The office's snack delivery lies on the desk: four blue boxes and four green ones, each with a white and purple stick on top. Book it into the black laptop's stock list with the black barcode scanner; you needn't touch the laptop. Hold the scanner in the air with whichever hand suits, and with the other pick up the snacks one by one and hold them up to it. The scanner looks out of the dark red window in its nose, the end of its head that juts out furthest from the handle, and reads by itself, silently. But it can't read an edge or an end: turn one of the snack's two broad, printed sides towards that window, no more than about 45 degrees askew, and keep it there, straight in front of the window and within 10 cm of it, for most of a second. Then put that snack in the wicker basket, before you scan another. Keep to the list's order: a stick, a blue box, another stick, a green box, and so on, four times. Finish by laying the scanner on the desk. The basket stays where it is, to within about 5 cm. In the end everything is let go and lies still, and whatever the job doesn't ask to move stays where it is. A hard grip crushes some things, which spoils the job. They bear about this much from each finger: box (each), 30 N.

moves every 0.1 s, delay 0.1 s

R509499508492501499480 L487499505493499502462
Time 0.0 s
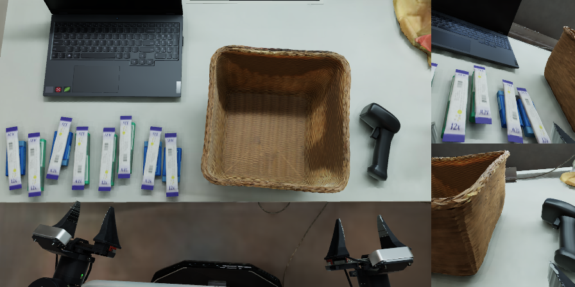C578 R573691255490511599599511509088 L435694262525518595590461484088

R518497516484503499480 L474499510487498505462
R526488525478503498488 L460494515481499508475
R529483531474503497500 L454492518477500511494
R530488535469504497500 L449493519474500512500
R527493535467504498500 L448497518472500512500
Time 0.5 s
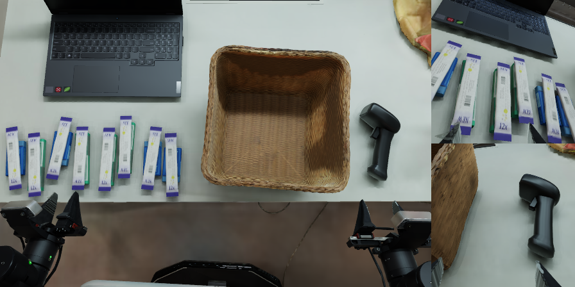C578 R585690265497545589599512497069 L418694270515548587594466502051

R524495536466506497500 L447499516471499511500
R521496536465507497500 L446500514470498512500
R517497536467508497500 L448499512471498511500
R513498534468508497500 L450499511472497510500
R509499525474507498500 L461500507477498508500
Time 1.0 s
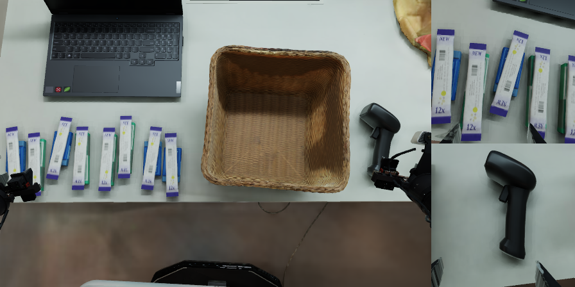C578 R595688284505584554599505484069 L392693280501582557598488516051

R507500517479506498500 L471501503482498506500
R504500505488504499500 L486500498490500503500
R501499499494502499500 L495500497495500502500
R500497497 L500499497
R500497500 L500498499
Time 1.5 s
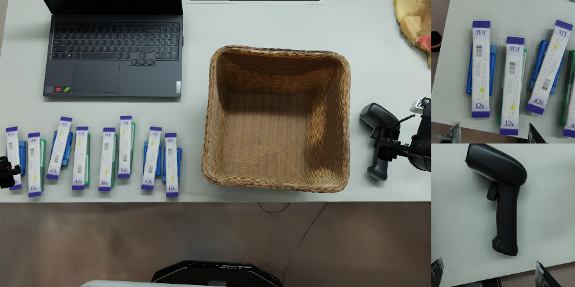C578 R598689290508594532597500477069 L383693283494591540598498519051

R500498499 L500498499
R500497499 L500498499
R500497500
R500498500
hold
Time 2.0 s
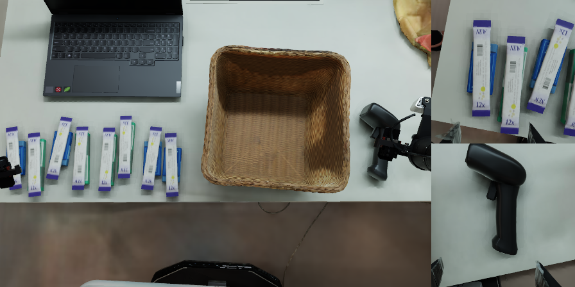C578 R598688290508594532597499477069 L383693283493592540598499519051

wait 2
R505513505 L494514509
R510527510499501501500 L487528518
R512541513498501501500 L482543524
R513546513498501501500 L481548525501501500500
R508538511 L486541519
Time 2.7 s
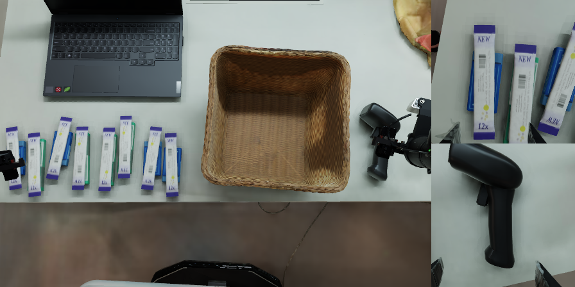C578 R601699292509595529597499475069 L379705288494592539598499519051

R504529508 L492532513
R501515505 L497515508
R500506504 L499506504
R500502502 L501501502
R500502501
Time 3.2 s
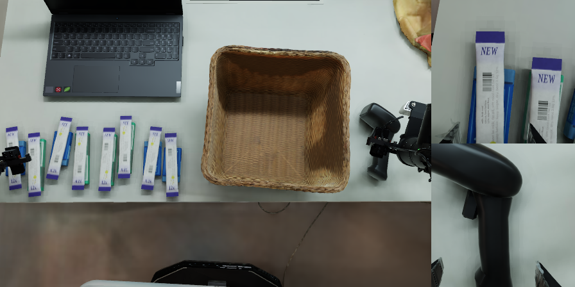C578 R603708294509595529597498475069 L376715292493592539598500518051

hold
hold
hold
hold
hold
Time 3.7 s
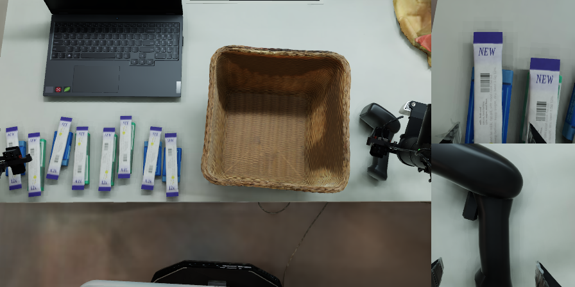C578 R603708294509595529597499475069 L376715293494592540598499518051

hold
hold
R501514504 L495511504500500500489
R502528508 L490522507500500500489
R502538507 L492526505500500500493
R502537506 L496521503
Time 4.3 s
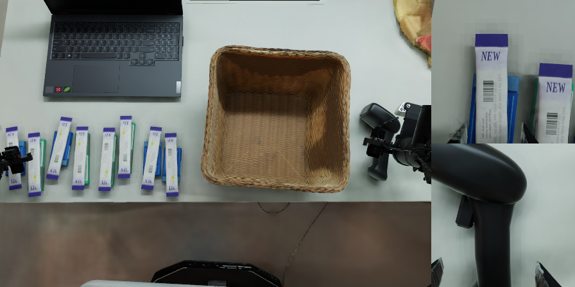C578 R603716295508596528597499475069 L374720294494592540598498518041

R501527505 L499510503
R501518504 L499504502
R500507503
R500502502
hold
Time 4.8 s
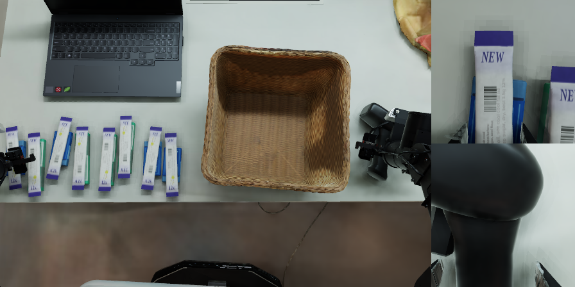C578 R604726296508595529597499475069 L374724295494591541598499518040

hold
hold
R500500500500499500460
R499500500500499500460 L500502499
R500500500500500500460 L500502499
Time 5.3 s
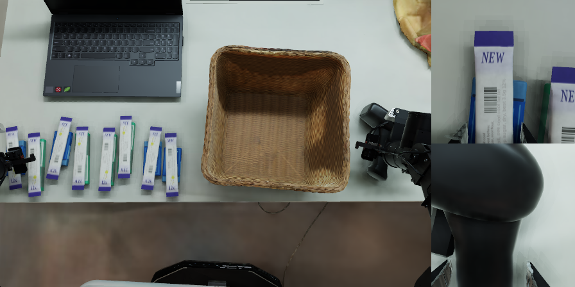C578 R603726296508595529597499476051 L374724295494591541598499518040

R500500500500500500460
R500500500500500500460 L500502500500500500480
R500500500500500500460 L500501499500500500480
L501502499499500500487
L502503498498500500493
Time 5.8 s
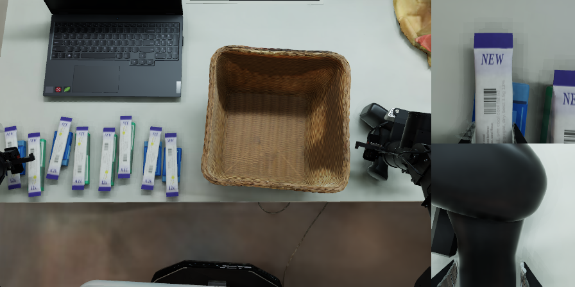C578 R603726297508595529597499476047 L373724295493591542598499518027

L502502497498500500493
L501502497498500500494
L500502497499500500504
L501502497
L501502498499500499490
L502501498499500499504
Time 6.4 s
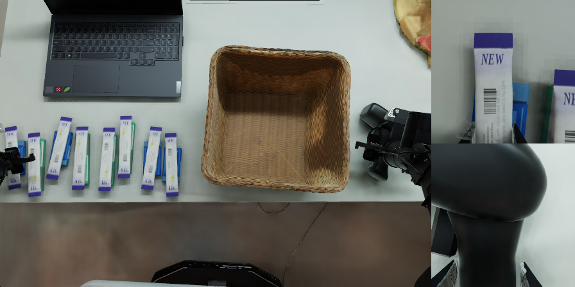C578 R603726297508595529597499476047 L373724295493591542598499518027

L502501498
L501501498
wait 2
L501501499
hold
R499484501502499500490 L506484499501501499490
R498468502504498501490 L510468499502502499490
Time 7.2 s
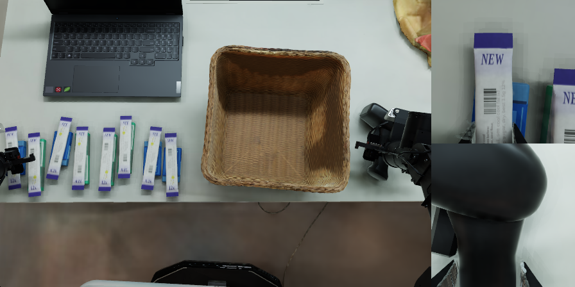C578 R603726296508595529597499476047 L373724295494591541598499518027

R493451506514493502490 L528453503507506497490
R489440514524489504490 L539441513516509498490
R485445517530486505490 L553442517519511497490
R484452519532485506490 L559450516517510497490
R483457520533484506490 L562456516517509496490
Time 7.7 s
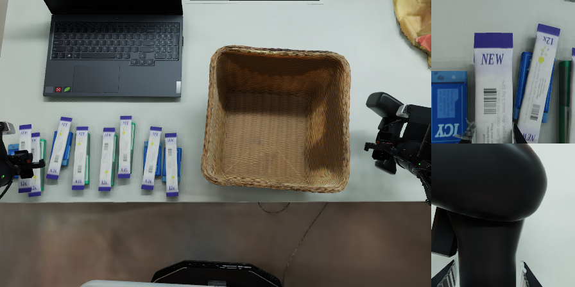C578 R599707300499585553599509489047 L392707292505588546599491506027

R483456522535483505490 L563457516517508496490
R481455522536483505490 L563456516518508495490
R481454521537483505490 L563455517519507496490
R480454520538483504490 L564456517519507495490
R480454519538484504490 L564456518518507495490
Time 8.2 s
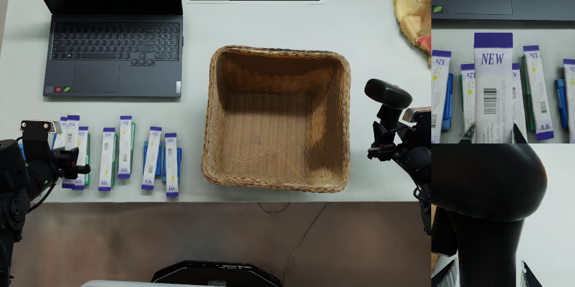C578 R592693308477550583597515518047 L425693293520579557598484488027

R479454518538484505490 L564456518518507495490
R480456516537484505490 L564455517519507494490
R482458513535485504490 L565452517520506493490
R483460509532487503490 L567451517520506493490
R486466505525490502490 L568451517520506492490
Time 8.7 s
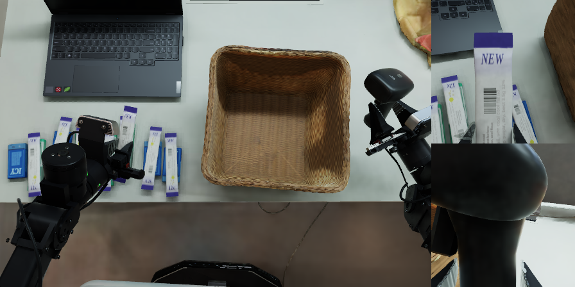C578 R584679317456503590590506544047 L457682294534568565594480471027

R490470504520492502490 L568453517520507491490
R494479501513496501490 L569453516520507491490
R498487500507499500490 L569452516520507490490
R499490499504500500490 L570451515520507490490
R500491500503500500490 L571451514519507489490
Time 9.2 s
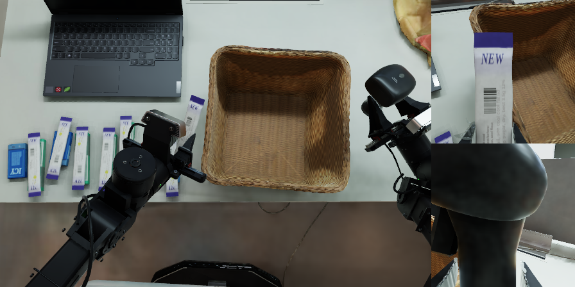C578 R581672318449486585586499552047 L490671296549553569586481453027

R499492500503500500490 L571451513519507488490
R499492500503500499490 L570452512519507488490
R500493500503500499490 L570452511519507488490
R500495500 L570452510520508488490
R500496499 L570451509520508488490
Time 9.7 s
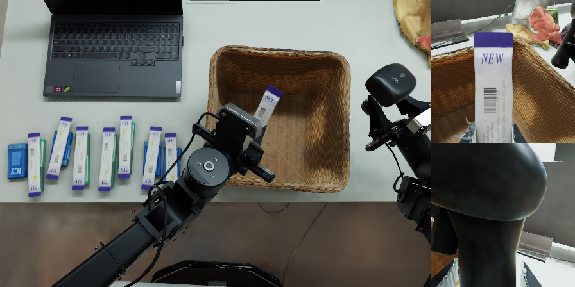C578 R580670318448484584585498552047 L524662297563536569577483438027

L570451508519508488490
L564453506518507488490
L558455506517507488490
L543459505515505489490
L532462503512504490490
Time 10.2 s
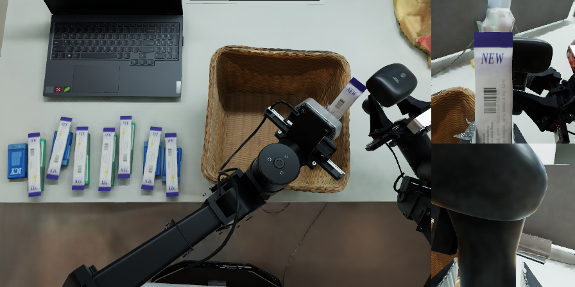C578 R580670318448484584585497552047 L555654299574519565567490426027

L516464501510503491490
L505468499507502492490
L499471499506501492490
L499471500506500492490
L499471500506500492490
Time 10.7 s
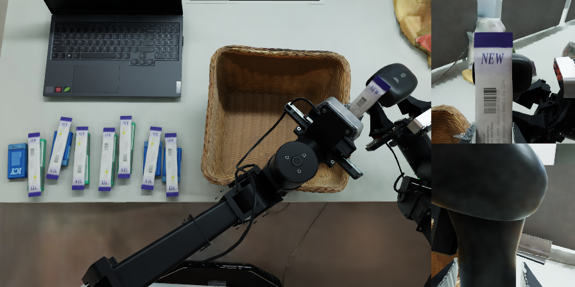C578 R580670318448484584585497552047 L562652299576515563564492424027

L499471500506500492490
L499476500505500494490
L499485500503500496490
L499491499
L499495499
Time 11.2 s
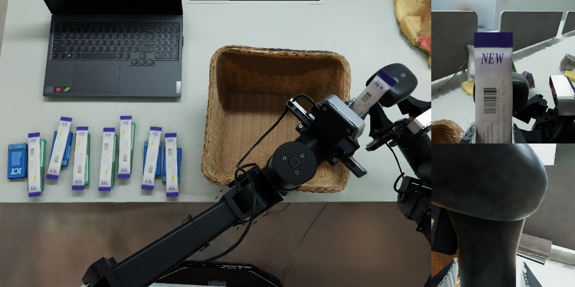C578 R580670318448484584585497552047 L562647299577507563564491424027

L499496499
L499498500
hold
hold
hold
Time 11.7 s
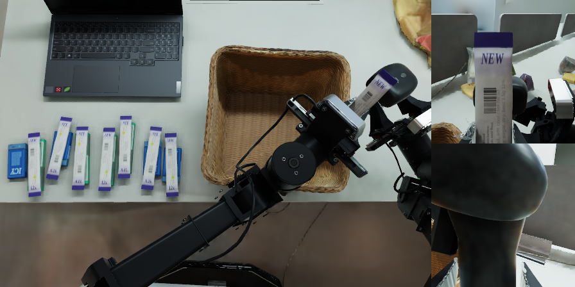C578 R580670318448484584585497552047 L562645299577506563564491423027

L490513499496501505490
L480526499492501510490
L469543501486501517490
L462555503483501521490
L462565503480502524490
L465568502480502526490
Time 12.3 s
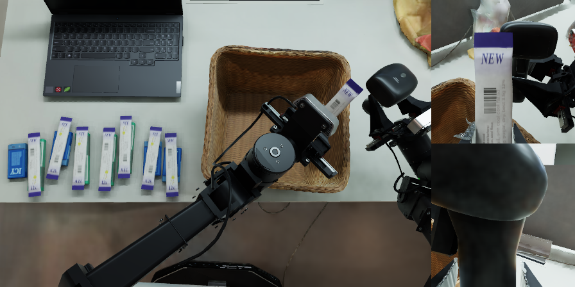C578 R580670318448484584585497552047 L550660300574532559564492424027

L469570502480503526490
L472570503480503526490
L476575502479503527490
L476578500479502527490
L478579498481503525490
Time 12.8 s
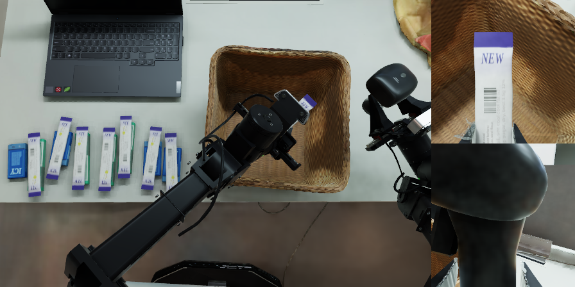C578 R580670318448484584585497552047 L537689303555572542564495424027

L481579496483503523490
L487571495488502517490
L490562495492501513490
L494543497496501508490
L497532499498500504490
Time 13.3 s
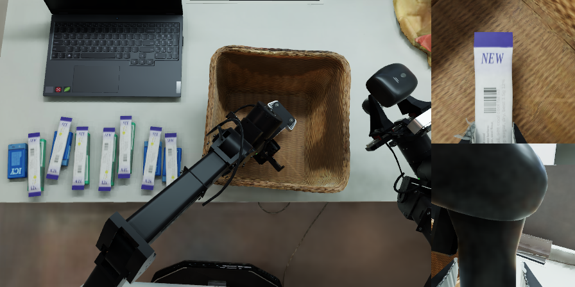C578 R580670318448484584585497552047 L530720302535590526563498423027

L497519499499500502514
L498512499499500502512
L497508499499500502508
L497508499
L497508498
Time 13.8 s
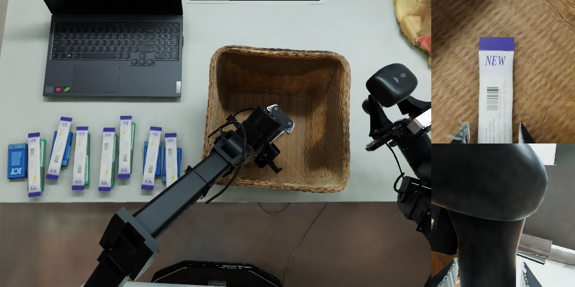C578 R580670318448484584585497552047 L530724302534590526563498422037

L496508498498500503500
L497507498498500503500
L498504498
L499501500
hold
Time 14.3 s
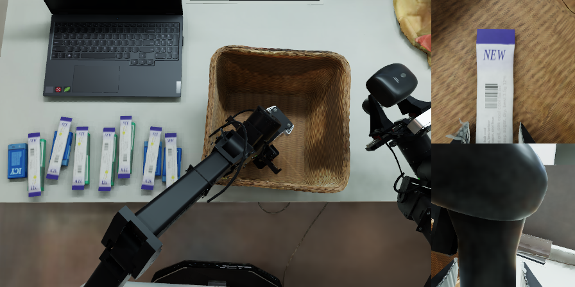C578 R580670318448484584585497552047 L530726302532592524563498422037

hold
hold
hold
hold
L499483499501499500500
L499466498502498501500
